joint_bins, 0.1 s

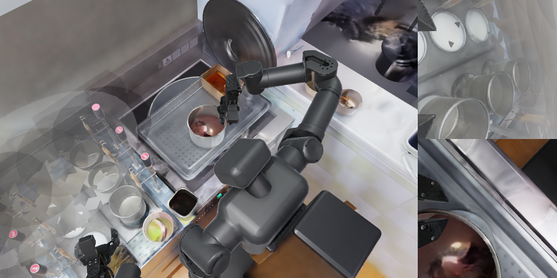R joints 52 -106 -46 -121 -4 -3 73, 375 -273 162, 0 5 -100, 69 72 4, 25. L joints 21 24 44 -133 2 54 -63, 380 439 155, 77 -29 -57, -39 -92 -5, 108. Camera -102 314 1331, 35 -35 -87, -71 -71 0

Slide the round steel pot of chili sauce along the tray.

129 127 128 129 128 128 127 61 128 128 128 128 128 128 128 255
